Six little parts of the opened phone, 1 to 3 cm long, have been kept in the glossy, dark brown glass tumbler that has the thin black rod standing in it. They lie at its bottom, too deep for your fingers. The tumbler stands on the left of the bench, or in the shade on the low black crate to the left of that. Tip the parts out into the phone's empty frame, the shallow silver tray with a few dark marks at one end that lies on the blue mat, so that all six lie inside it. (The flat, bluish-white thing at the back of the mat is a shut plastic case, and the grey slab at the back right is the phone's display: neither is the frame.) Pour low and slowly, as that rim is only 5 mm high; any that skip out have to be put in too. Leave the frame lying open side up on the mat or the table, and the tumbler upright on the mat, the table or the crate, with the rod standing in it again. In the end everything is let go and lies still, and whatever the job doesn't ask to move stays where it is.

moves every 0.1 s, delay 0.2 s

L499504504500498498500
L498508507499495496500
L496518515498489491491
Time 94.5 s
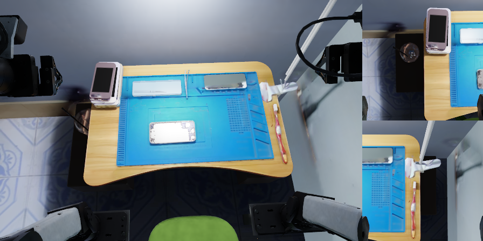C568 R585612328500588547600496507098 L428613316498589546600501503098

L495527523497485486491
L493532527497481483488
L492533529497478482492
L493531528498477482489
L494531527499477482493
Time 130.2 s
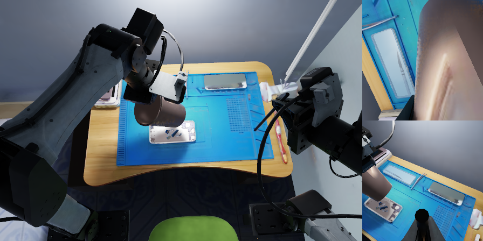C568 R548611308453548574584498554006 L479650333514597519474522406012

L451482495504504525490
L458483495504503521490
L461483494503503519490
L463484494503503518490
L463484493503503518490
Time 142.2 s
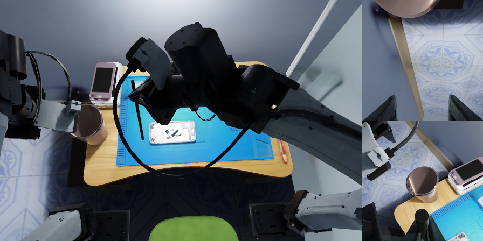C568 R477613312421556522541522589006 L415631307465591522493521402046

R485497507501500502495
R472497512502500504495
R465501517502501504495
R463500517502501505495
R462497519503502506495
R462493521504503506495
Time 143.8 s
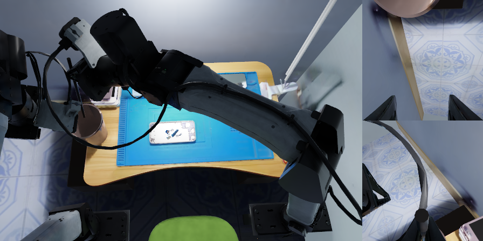C568 R443616326413544524536522591006 L415631307465591522493521402046

R503550515499503492495
R504549516499503493495
R505549517500503493495
R505550517500503493495
R505551515500503493495
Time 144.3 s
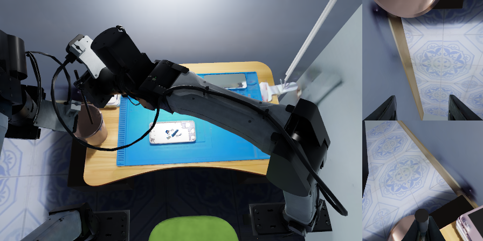C568 R442630328416550523538523590006 L415631307465591522493521402046

R506548511500503495495
R506538509501503496495
R505531509501502497495
R504523510502502498495
R505520509501502497495
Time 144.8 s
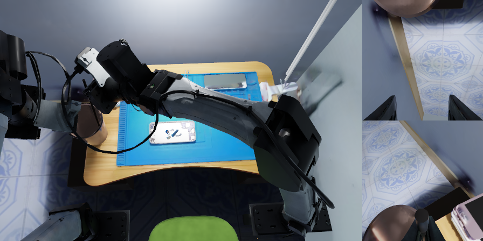C568 R442643330418553523539523589006 L415631307465591522493521402046

R506520509501503496495
R507521509501503496495
R507520509501503496540
R507521508500503496540
R507521508500502496536
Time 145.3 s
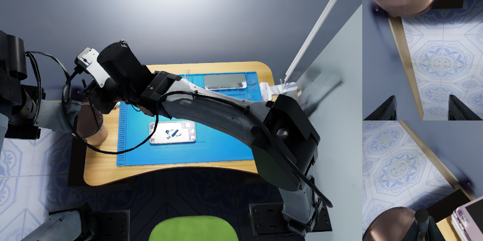C568 R441643330417552523539523589012 L415631307465591522493521402046

R508522507500502495510
R508523507500502495505
R508523508500503495500
R508523508500503495500
R508523507500503495500
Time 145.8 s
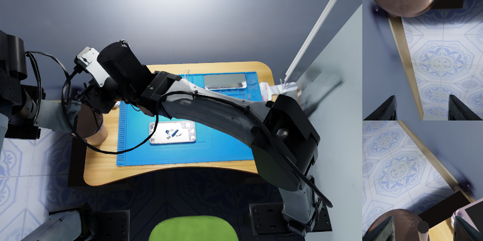C568 R441642330417551524539522589052 L415631307465591522493521402046

R516519505499502495507
R523514502499502494507
R535505499500503495519
R543488496501503497515
R546473494502503499508
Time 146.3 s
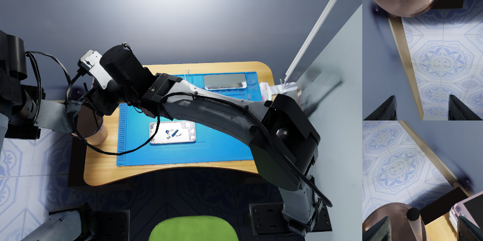C568 R443646330419553523540523589062 L415631307465591522493521402046

R547470495504504499507
R549479493503505498507
R552492491502506495500
R553499493502508494500
R554500494502509493500
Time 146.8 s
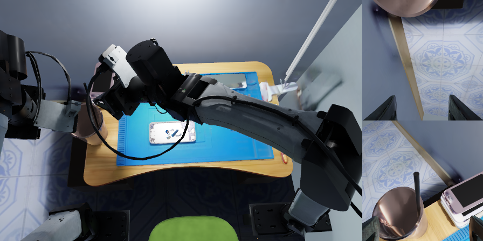C568 R458635327418551527542521588079 L415631307465591522493521402046

R554499495503510493500
R555498496503511494505
R555499495503511494505
R555501496503511493500
R555502495502512493500
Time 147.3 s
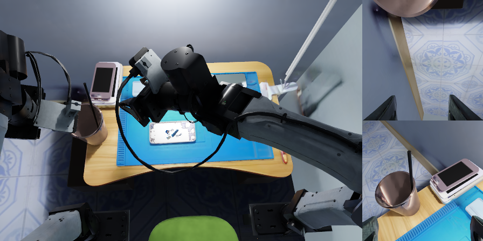C568 R475629322421550536550517585082 L415631307465591522493521402046

R555503495502512492500
R556504494502512492500
R556505494502512492506
R556507494501512492506
R556509494501511491500
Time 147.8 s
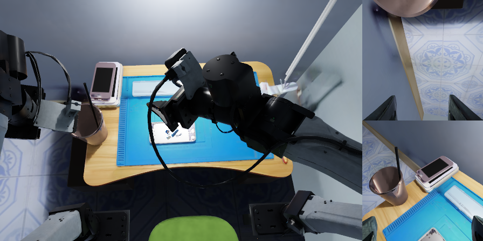C568 R493622319426548547559513580085 L415631307465591522493521402046

R555509494500511491500
R555510493500511491500
R554511492500511491500
R555512491500511490505
R554512491499511490505
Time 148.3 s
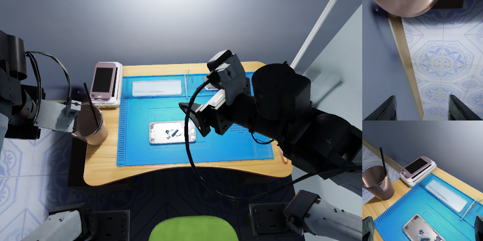C568 R511616316432546558568509573089 L415631307465591522493521402046

R554512491499511490500
R552513491498511490500
R548513491498510491500
R542513491498508491500
R535512492498506492500
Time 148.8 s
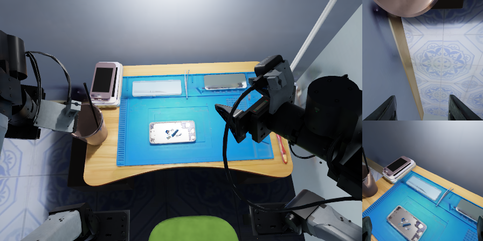C568 R529611312441544568577504564093 L415631307465591522493521402046

R524512493497504493500
R519509493498502494505
R516509494497502495505
R517507495498502496500
R515505495499502496500
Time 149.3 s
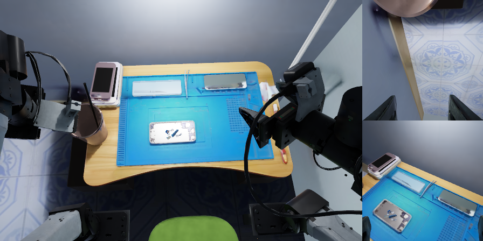C568 R540611310449545573582500557096 L415631307465591522493521402046

R513505495499501497500
R512505494499501497500
R513504495499501497500
R511504495499501497500
R508505496498501497500
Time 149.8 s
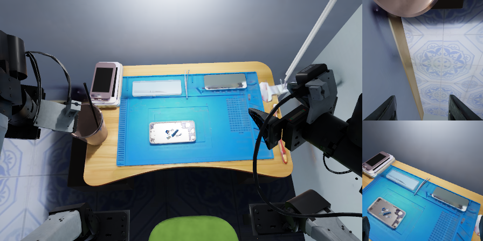C568 R545610310451545575584499555097 L415631307465591522493521402046

R505507495498500497500
R504507496498500497500
R504507497498500497500
R504507497498500497500
R504506498
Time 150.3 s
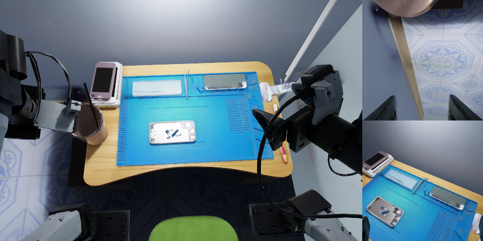C568 R546610309452545575584499555097 L415631307465591522493521402046

R504507498
R505507498498501498500
R504507498498501498500
R504507498498501498500
R504507498498501498500
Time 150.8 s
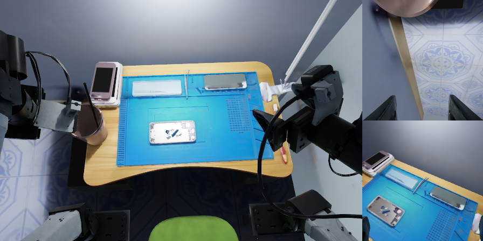C568 R546609309451546575583498555097 L415631307465591522493521402046

R504507498498501498500
R504507498498501498500
R504507498498501498500
R504507498498501498500
R504507499
R503506499
R502505500
R501504500
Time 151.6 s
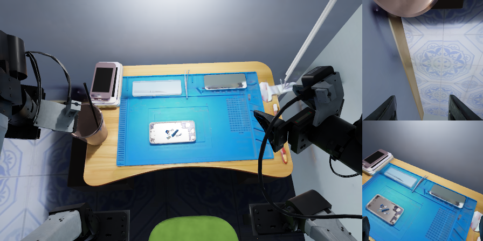C568 R547610308452547575584498555097 L415631307465591522493521402046

R500504500
R500504500
R500504500
R500504500
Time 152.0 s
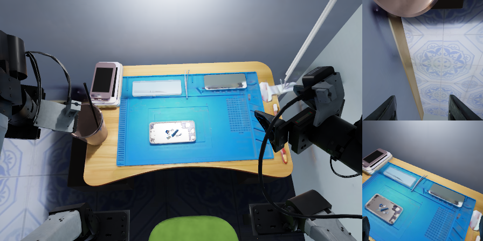C568 R548610308453547575584498554097 L415631307465591522493521402046

done
